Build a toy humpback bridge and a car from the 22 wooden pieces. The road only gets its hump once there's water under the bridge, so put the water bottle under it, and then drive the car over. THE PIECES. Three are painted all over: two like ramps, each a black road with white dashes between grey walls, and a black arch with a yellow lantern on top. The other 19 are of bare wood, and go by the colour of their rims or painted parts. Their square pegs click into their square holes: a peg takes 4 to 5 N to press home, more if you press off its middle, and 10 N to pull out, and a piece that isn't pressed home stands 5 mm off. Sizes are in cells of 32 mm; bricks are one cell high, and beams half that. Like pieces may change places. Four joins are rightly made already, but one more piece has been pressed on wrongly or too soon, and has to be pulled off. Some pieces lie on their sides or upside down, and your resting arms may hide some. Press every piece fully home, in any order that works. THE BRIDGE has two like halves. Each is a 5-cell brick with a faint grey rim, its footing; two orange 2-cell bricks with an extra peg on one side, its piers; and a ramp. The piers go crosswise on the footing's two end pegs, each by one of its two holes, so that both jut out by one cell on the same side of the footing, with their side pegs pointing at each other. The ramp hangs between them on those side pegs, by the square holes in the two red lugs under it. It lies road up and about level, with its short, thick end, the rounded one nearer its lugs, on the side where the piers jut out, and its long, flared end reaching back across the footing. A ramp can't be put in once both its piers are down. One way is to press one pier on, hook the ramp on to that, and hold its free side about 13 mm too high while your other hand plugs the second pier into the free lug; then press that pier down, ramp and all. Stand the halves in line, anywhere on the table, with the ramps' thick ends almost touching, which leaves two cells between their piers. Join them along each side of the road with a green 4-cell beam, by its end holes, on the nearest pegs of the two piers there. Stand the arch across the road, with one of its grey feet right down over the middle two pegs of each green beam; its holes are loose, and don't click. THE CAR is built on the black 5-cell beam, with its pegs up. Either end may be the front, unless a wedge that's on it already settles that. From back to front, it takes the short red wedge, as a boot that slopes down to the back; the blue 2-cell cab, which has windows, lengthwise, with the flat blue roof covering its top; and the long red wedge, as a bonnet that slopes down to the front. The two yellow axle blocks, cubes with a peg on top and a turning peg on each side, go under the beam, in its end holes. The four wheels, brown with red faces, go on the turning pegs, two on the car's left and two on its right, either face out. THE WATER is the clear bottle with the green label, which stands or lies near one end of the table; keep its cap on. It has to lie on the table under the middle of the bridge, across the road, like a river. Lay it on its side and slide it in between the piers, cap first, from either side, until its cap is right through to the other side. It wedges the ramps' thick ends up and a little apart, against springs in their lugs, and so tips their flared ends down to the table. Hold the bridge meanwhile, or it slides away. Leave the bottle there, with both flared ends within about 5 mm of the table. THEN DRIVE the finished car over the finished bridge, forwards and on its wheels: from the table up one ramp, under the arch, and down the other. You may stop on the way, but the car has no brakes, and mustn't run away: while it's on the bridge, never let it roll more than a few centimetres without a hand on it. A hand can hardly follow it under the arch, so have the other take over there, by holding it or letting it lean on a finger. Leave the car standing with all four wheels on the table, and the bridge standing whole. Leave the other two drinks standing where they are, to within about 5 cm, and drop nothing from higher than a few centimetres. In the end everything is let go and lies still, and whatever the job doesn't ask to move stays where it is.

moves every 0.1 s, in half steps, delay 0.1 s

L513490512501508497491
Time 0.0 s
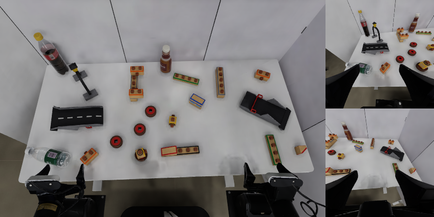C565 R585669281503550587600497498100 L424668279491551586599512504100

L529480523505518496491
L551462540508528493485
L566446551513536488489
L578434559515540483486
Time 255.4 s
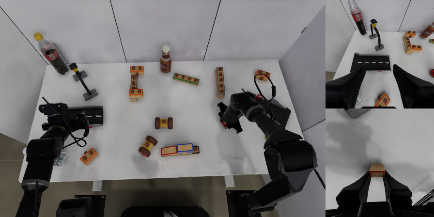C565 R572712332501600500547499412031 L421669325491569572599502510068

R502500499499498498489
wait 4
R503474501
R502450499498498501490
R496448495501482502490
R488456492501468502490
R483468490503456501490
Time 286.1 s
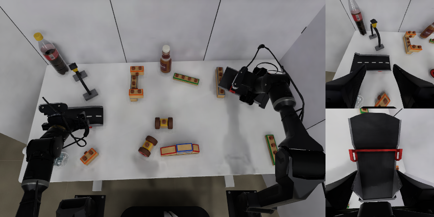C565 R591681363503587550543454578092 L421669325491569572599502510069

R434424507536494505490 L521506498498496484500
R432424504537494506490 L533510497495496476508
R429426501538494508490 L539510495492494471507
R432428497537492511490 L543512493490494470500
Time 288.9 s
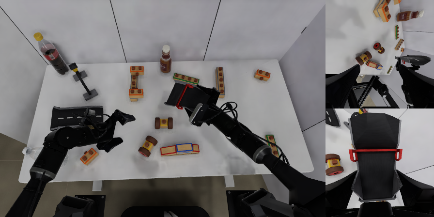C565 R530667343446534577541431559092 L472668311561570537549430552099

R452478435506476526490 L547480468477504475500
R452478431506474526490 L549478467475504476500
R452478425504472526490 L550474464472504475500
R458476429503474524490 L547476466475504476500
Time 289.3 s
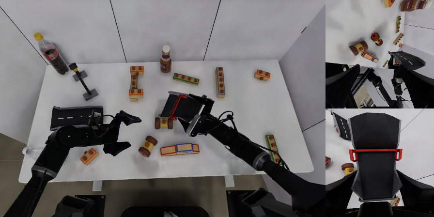C565 R522667333434528570540435564092 L479665307570566528540431560099

R461478425501474523490 L546474464472504475500
R463478420499472524490 L547472461472506475500
R468480427501474523490 L543474463474506478500
R470480421499472524490 L542470461473508476500
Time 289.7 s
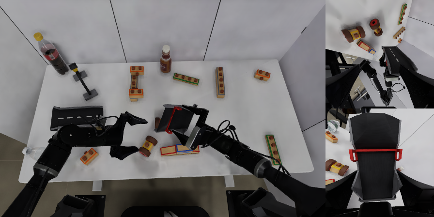C565 R516668321423523559537440571092 L486661302578559520532435569099

R473480423498474522490 L541468462471508477500
R477480427496476521490 L537470463474508478500
R483480436497478519490 L533472465477508481500
R486480445497482519490 L528476469481506484500
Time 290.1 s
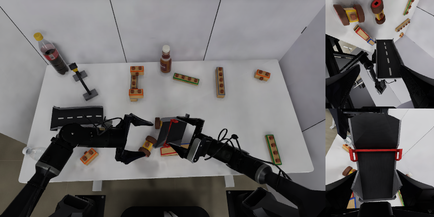C565 R511668310414518548532445577092 L491657298584553512526441576099

R489480453498484516490 L524478473482506488500
R492480460500486515490 L519480477485506489500
R496480469501490513490 L516484481488506492500
R497480471500492511490 L514488481491506493500
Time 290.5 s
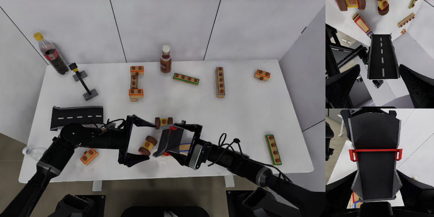C565 R510668304410515541529449581092 L494654295587548507524446581099

R498482473500492511490 L514488481491506493500
R498482473500492511490 L512488482491506493500
R498482473500490511490 L511486480488506492500
R496482474500490511490 L512486482488506492500
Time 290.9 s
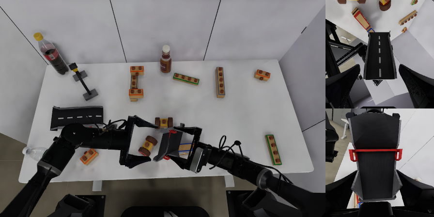C565 R509668301409514538527450582092 L495653294588547505523447582099

R498482479500494511490 L510490483491506495500
R498482486502496510490 L509492485494506496500
R500482489501498508490 L506494489497506497500
R502480495503498507490 L506494489497504497500
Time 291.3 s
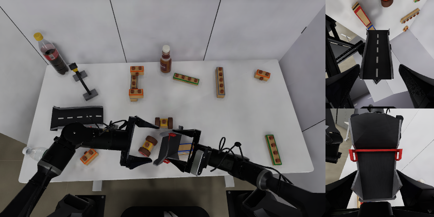C565 R508668299407513535525451584092 L496652293589545503523449583099

R502480495501500508490 L504494490497504497500
R502480495501500508490 L504494490497504497500
R502480495503500507490 L504494490497504497500
R503482497501500508490 L504494490497504497500
R503482497501500508490 L504494490497504497500
R503482497501500508490 L504494490497504497500
R503482497501500508490 L504494490497504497500
R503482497501500508490 L505496491
R501484497500500506490 L504496494
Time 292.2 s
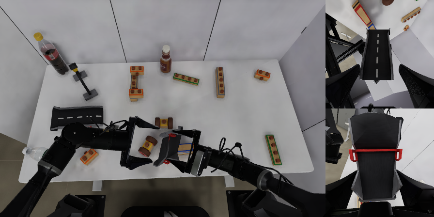C565 R508667298407512534525451584092 L496651292589545502523450583099

R502488499
R501494502
R501496502
R501496502
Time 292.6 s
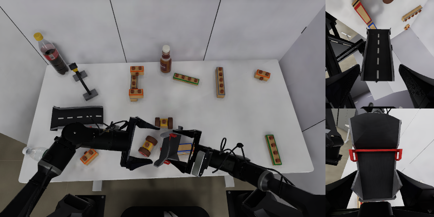C565 R508666298407510534525451584092 L497651292590544501523450583099

R501496502
hold
R501496502
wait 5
L504506500
L509510501
L512514502502500499500
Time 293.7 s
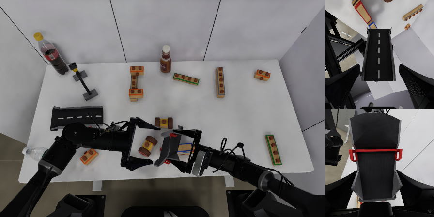C565 R509666298407510535526452584092 L497651291590544500524451583099

L512516504
L513520505502500499500
L511522506
L509520507
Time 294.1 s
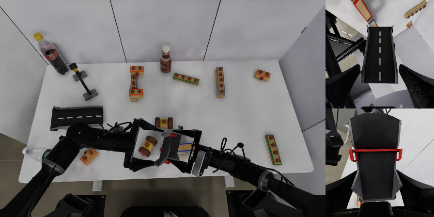C565 R509666298407510535526452584092 L500652291590543498525450583099

L503514507
L500512506
L498510505
L498510505
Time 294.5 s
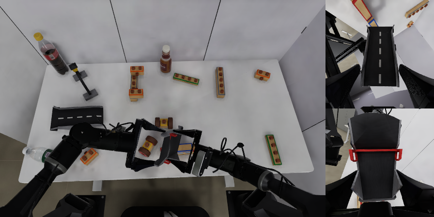C565 R509666298407510535526452584092 L501653291590543498526450583099

L498510505
L498510505
L498510505
L500508504
L499504503
hold
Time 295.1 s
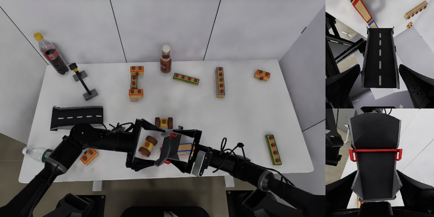C565 R509666298407510535526452584092 L500654291590543499525450583099

hold
hold
L509506501
L516508502
L520510502
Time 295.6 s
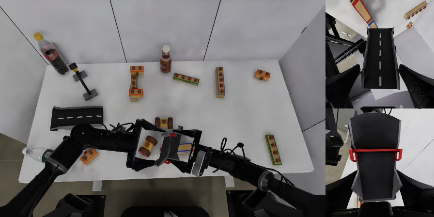C565 R509666298407510535526452584092 L501655291590543499525450583099

L514508503
L512508504
L514508503
L516508502
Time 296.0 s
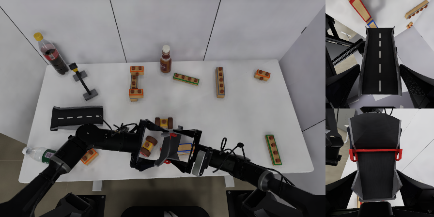C565 R509666298407510535526452584092 L504656292590543499525450583099

L516508502
L512506502
L507504501
L504502500
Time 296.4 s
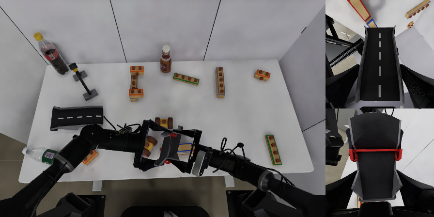C565 R509666298407510535526452584092 L506657292590543499525450583099

hold
hold
L500502500500498500481
L500502500500498500481
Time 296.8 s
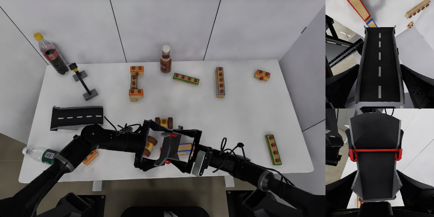C565 R509666298407510535526452584092 L506657292590543499525450583095

L500502500500500500489
L500500500500500500489
L500500500500500500489
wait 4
R500500500501500502514
R499500498500500500508
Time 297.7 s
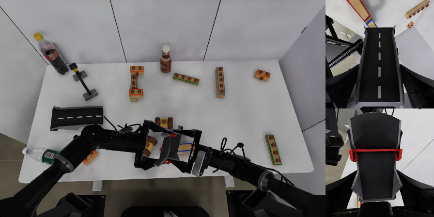C565 R509666298407510534526452584093 L506657292590543500525450583092

R500500500500500500506
R501506502
R501508502
R500510500
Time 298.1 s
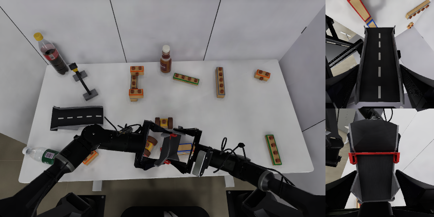C565 R508665298406508534526451583099 L506658292590543499525450583092

R500510500
R501510502
R501510502
R501510502
R501510502
R501510502
R501508502
R501510502
R501510502
R501510502
R501510502
R501510502
R501510502
R514508498
R528508495
R537508489
R541512483 L498504496
R538514482 L498504496
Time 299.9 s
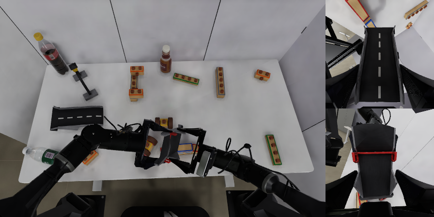C565 R512663297407507535527451583099 L506657293590543501523449583092

R532516483 L498504496
R526516485496500495500 L498504494
R519518488496498495500 L498504494
R517518489496498495500 L498506496
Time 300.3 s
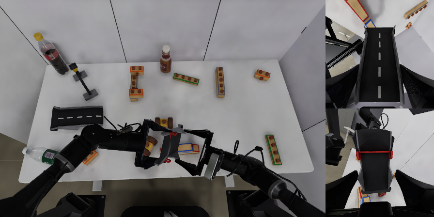C565 R517662296407506535528451582099 L506657293590543501523449583092

R517520489496498495500 L498506494
R518520486496500495500 L498504494
R518520486496500495500 L498504494
R515518490496500495500 L498506494
